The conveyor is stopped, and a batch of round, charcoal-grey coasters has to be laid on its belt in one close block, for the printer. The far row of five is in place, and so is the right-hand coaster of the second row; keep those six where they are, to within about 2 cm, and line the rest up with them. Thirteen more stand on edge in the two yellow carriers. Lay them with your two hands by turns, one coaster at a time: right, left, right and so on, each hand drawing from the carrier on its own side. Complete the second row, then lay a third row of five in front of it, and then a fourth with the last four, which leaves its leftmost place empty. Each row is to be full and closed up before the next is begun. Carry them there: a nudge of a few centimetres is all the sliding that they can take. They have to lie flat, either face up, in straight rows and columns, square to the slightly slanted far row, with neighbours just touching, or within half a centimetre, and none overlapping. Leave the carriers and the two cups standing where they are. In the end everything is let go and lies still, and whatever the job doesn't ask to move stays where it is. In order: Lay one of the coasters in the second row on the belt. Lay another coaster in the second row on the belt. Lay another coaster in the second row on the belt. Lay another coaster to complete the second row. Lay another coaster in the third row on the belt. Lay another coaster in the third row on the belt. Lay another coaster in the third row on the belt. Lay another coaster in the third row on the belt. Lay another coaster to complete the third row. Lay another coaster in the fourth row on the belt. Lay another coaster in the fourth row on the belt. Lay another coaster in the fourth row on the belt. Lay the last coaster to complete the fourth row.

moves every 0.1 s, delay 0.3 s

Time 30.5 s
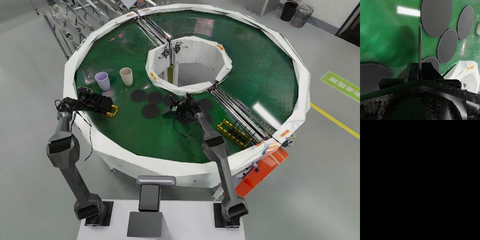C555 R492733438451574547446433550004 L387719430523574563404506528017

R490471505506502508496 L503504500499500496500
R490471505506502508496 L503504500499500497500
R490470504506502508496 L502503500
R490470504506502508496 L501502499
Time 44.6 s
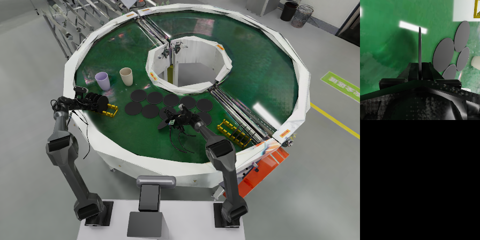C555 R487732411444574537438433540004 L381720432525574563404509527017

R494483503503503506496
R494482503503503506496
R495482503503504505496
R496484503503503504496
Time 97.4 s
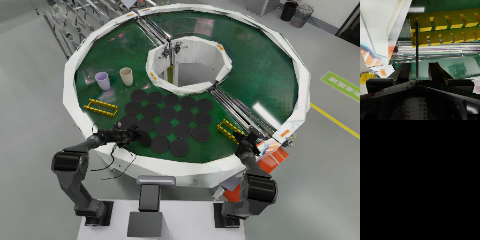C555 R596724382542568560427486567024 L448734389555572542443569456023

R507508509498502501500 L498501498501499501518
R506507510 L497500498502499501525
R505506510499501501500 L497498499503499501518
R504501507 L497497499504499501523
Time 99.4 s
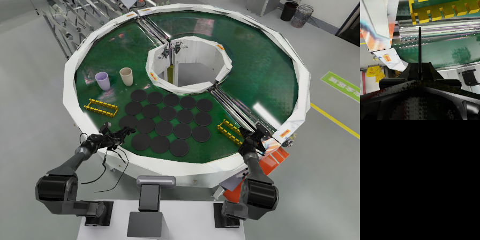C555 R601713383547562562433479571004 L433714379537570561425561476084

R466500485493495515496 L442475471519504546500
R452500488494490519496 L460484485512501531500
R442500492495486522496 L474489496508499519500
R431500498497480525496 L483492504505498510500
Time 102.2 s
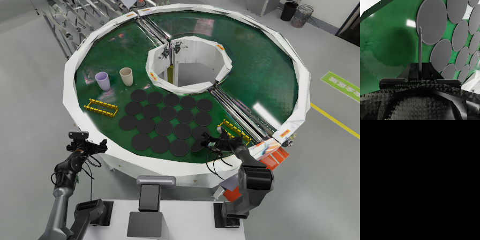C555 R537730376446575538438434542004 L407698362498560580400499498084

R496504499
R492507498
R492507498
R495505499
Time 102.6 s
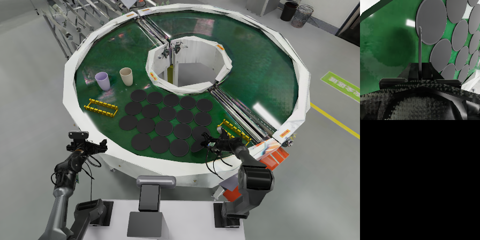C555 R536730376446575538438434542004 L407698362498560580400499498084

R498502500
hold
hold
hold
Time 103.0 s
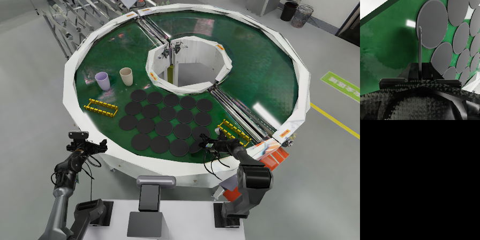C555 R534732376446575538438434543004 L407698362498560580400499498084

R500503499
R500506499
R500505500
R500502500
R500501500500501500515
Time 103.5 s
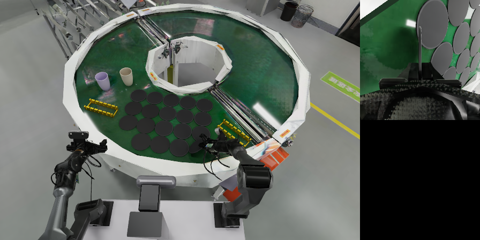C555 R534733376446575538438434543004 L407698362498560580400499498084

R500501500499501500515
R500501500499500500510
hold
hold
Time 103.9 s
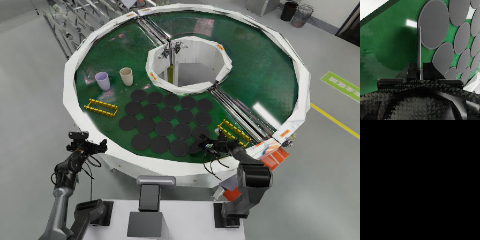C555 R534733376446575539439434543017 L407698362498560580400499498084

hold
R500500500500500500517
R500500499501500500517
R501500499501500499526
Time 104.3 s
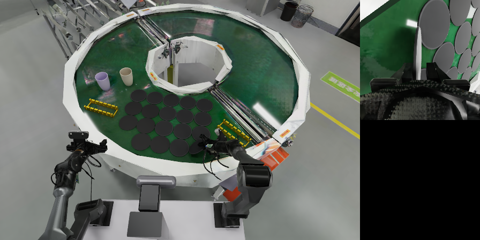C555 R534734376446575538439434543018 L407698362498560580400499498084

R502501498502501499518
R504502497502502499526
R505502497503503498518
R506501498504504498522
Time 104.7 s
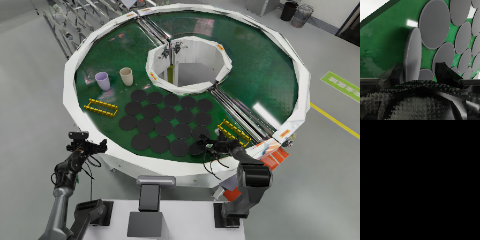C555 R534734375446575538439434543051 L407698362498560580400499498084

R507501498505504498515
R507500497505504498507
R508499497505504497500
R508497497505505497500
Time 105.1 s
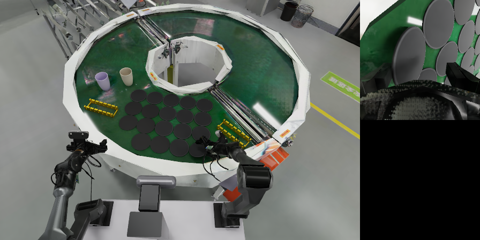C555 R536736374449575541439434544082 L407698362498560580400499498084

R508497497505505497500
R508496496505505497500
R508496495505504497500
R506490496503503498500
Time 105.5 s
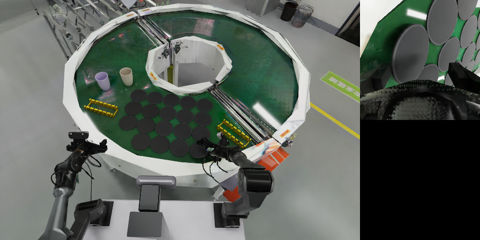C555 R538735373453575547439434544083 L407698362498560580400499498084

R503484498
R509469498506498494500
R516456498510495488500
R535443494520490473500
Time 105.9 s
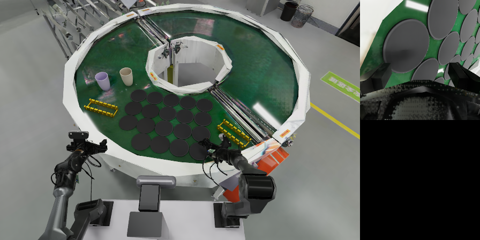C555 R540731372456573552439433543083 L407698362498560580400499498084

R551437489527487460500
R562442485529487450500
R566448484529489446500
R558459488523493452500
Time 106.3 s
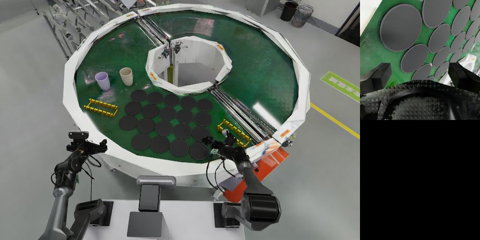C555 R548715370466571561421443523083 L407698362498560580400499498084

R548468491518496459500
R532481497512500474500
R521489502508502485500
R514492507506503492500
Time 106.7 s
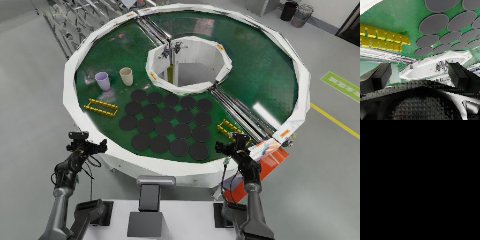C555 R564701363491564576401486499083 L407698362498560580400499498084

R512492510506503495500
R511492510506503497500
R510492510506504497500
R510492510506504498500
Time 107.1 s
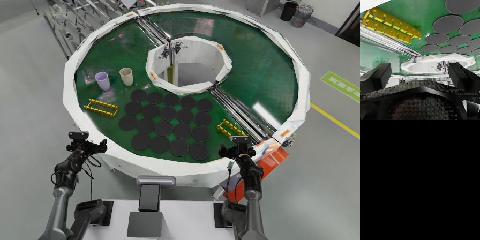C555 R567700361496563577400498497083 L407698362498560580400499498084

R509492510506504498500
R507494509505503498500
R505496507503502499500
R503498504
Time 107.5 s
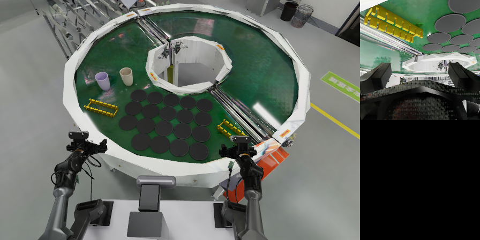C555 R568699362498562579400499498083 L407698362498560580400499498084

R501499501
hold
hold
hold
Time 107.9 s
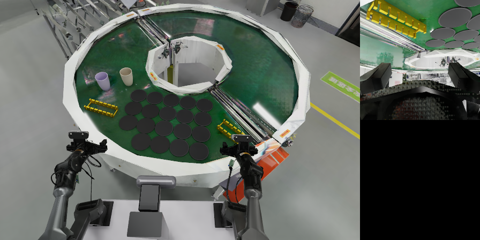C555 R569699363499560580400499500083 L407698362498560580400499498084

hold
hold
hold
hold
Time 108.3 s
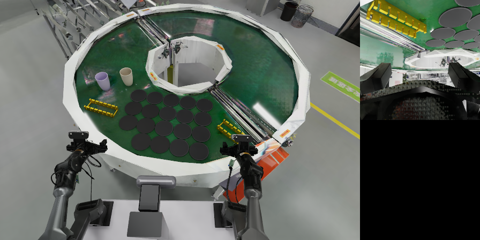C555 R569699363500560580400500500083 L407698362498560580400499498084

hold
hold
hold
hold
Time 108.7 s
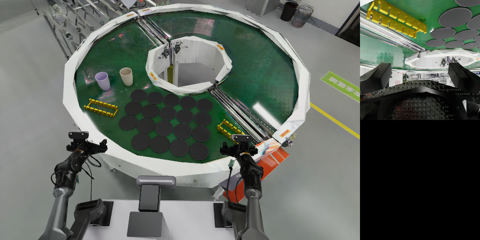C555 R569699363500560580400500500083 L407698362498560580400499498084

hold
hold
hold
hold
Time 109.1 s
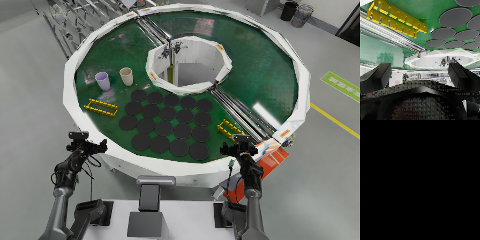C555 R569699363500560580400500500083 L407698362498560580400499498084

done
